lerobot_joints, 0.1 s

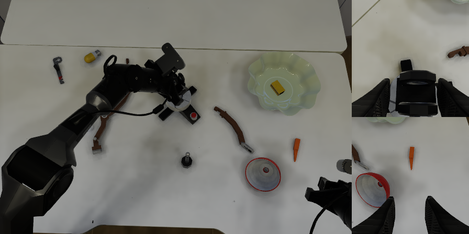R joints -7 55 -43 0 49 0, 241 -330 228, 57 -4 -82, -11 -99 -2, 27. L joints -25 129 -108 -25 40 41, 503 11 132, 40 -50 -77, -77 -63 1, 44. Camera 106 -16 863, 38 3 -93, 9 -100 0
{"right_j1.pos": -6.6, "right_j2.pos": 54.7, "right_j3.pos": -42.5, "right_j4.pos": 0.1, "right_j5.pos": 49.0, "right_j6.pos": 0.1, "right_grip.pos": 27, "left_j1.pos": -25.3, "left_j2.pos": 128.6, "left_j3.pos": -107.7, "left_j4.pos": -25.4, "left_j5.pos": 39.7, "left_j6.pos": 40.9, "left_grip.pos": 45}

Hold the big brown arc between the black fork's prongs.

{"right_j1.pos": -6.6, "right_j2.pos": 54.7, "right_j3.pos": -42.5, "right_j4.pos": 0.1, "right_j5.pos": 49.0, "right_j6.pos": 0.1, "right_grip.pos": 28, "left_j1.pos": -25.2, "left_j2.pos": 128.2, "left_j3.pos": -107.2, "left_j4.pos": -25.8, "left_j5.pos": 39.2, "left_j6.pos": 41.4, "left_grip.pos": 45}
